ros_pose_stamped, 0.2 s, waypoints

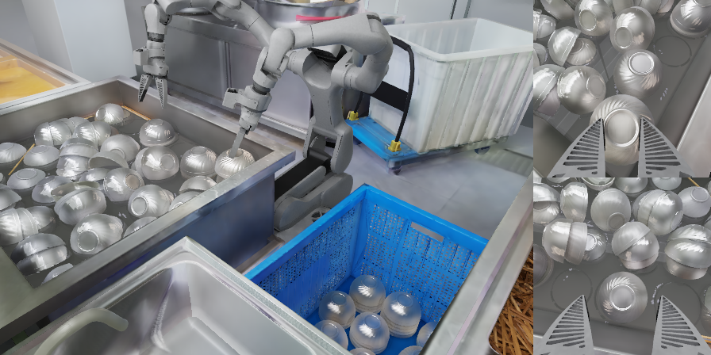R 541 -446 832, 30 5 -95, 17 -99 0, 119. L 540 22 797, 21 -32 -92, -82 -57 0, 59. Camera 1341 890 1484, -61 -55 -56, -67 74 0
right_pose: {position: {x: 0.5406, y: -0.4464, z: 0.8319}, orientation: {x: -0.985, y: -0.083, z: -0.151, w: 0.014}}
right_gripper: {position: 0.1185}
left_pose: {position: {x: 0.5396, y: 0.0221, z: 0.7966}, orientation: {x: 0.869, y: -0.454, z: 0.172, w: 0.092}}
left_gripper: {position: 0.0594}

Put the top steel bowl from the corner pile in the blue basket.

right_pose: {position: {x: 0.5407, y: -0.4466, z: 0.8319}, orientation: {x: -0.985, y: -0.082, z: -0.151, w: 0.014}}
right_gripper: {position: 0.1200}
left_pose: {position: {x: 0.5416, y: 0.0209, z: 0.8136}, orientation: {x: 0.868, y: -0.456, z: 0.176, w: 0.090}}
left_gripper: {position: 0.0457}
